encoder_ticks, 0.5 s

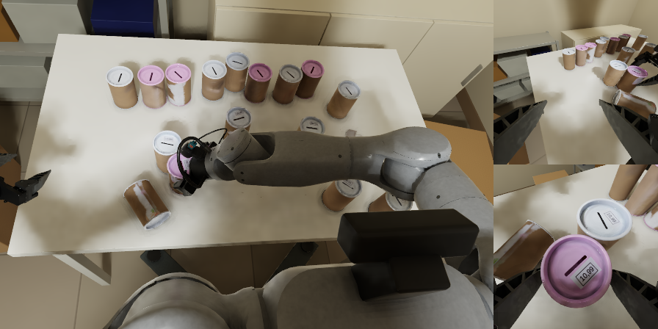R joints -25 -81 -10 -85 88 36 -26, 387 198 72, 29 50 -81, 87 -50 0, 82. L joints 153 -22 -138 -82 -54 4 -51, 351 508 178, 71 -39 -58, -48 -88 1, 83. Camera 2 179 856, 45 -16 -88, -9 -99 14
1768,1127,1940,1079,3045,2461,1757,82,3792,1794,476,1119,1429,2096,1463,83

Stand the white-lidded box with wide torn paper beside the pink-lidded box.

1850,1375,1929,844,2995,2493,1870,83,3792,1794,476,1119,1429,2096,1463,83
